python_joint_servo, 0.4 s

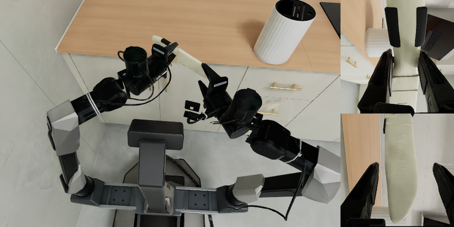R joints 63 74 -77 4 -40 -90, 227 -121 374, 91 42 -2, 2 0 100, 65. L joints -53 108 -110 3 19 -91, 335 -36 370, 82 -57 -2, 2 -1 100, 29. Camera -172 -39 797, 53 1 -85, 5 -100 2
right.servo_j([1.096, 1.287, -1.346, 0.078, -0.696, -1.578])
right.gripper.move(0.065)
left.servo_j([-0.916, 1.889, -1.916, 0.055, 0.330, -1.591])
left.gripper.move(0.029)

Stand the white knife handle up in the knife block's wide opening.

right.servo_j([1.050, 1.300, -1.389, 0.108, -0.549, -1.320])
right.gripper.move(0.066)
left.servo_j([-0.913, 1.876, -1.862, -0.020, 0.316, -1.439])
left.gripper.move(0.000)
